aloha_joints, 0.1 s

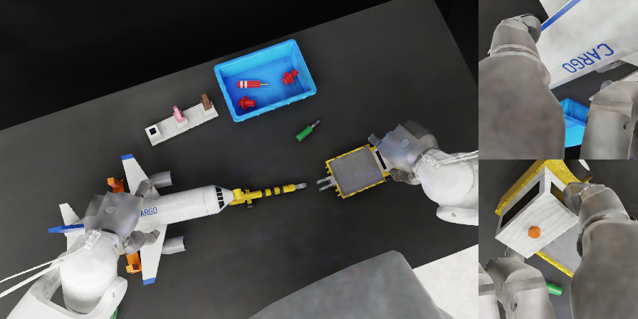R joints 115 -71 -64 119 -112 2 -36, 332 -302 76, 2 -22 -98, -100 -7 -1, 50, tips -48 -69 198, -44 -131 198, -19 -80 96, 0 -82 92, 20 -87 81. L joints 80 -71 -15 112 -106 8 -17, 389 203 116, -2 -13 -99, 99 -14 0, 73, tips -53 60 200, -52 145 199, -17 78 100, 1 80 93, 21 83 84. Camera 256 60 998, 19 -7 -98, -35 -94 0
[1.398, -1.233, -0.255, 1.956, -1.843, 0.146, -0.290, 0.76, -0.053, 0.060, 0.200, -0.052, 0.145, 0.199, -0.017, 0.078, 0.100, 0.001, 0.080, 0.093, 0.021, 0.083, 0.084, 2.005, -1.232, -1.122, 2.078, -1.947, 0.029, -0.620, 0.53, -0.048, -0.069, 0.198, -0.044, -0.131, 0.198, -0.019, -0.080, 0.096, 0.000, -0.082, 0.092, 0.020, -0.087, 0.081]

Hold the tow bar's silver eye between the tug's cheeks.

[1.398, -1.233, -0.255, 1.956, -1.843, 0.146, -0.290, 0.79, -0.053, 0.061, 0.200, -0.052, 0.145, 0.200, -0.017, 0.078, 0.100, 0.001, 0.080, 0.093, 0.021, 0.083, 0.084, 1.963, -1.243, -1.081, 2.093, -1.907, 0.046, -0.677, 0.03, -0.048, -0.069, 0.198, -0.044, -0.130, 0.198, -0.019, -0.080, 0.096, 0.000, -0.082, 0.092, 0.020, -0.088, 0.081]
